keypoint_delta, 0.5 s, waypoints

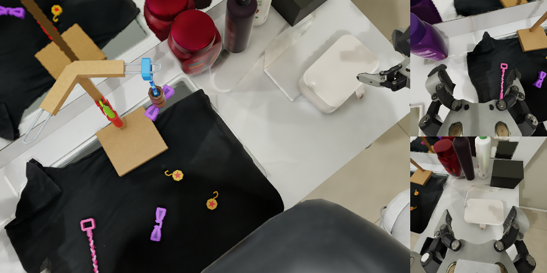R 356 769 344, -67 49 55, 66 6 75, 120. L -376 811 -98, -33 56 76, 92 2 39, 120. Camera 980, 0 98 21, 100 0 0

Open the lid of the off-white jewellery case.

R535586482505503525524498507
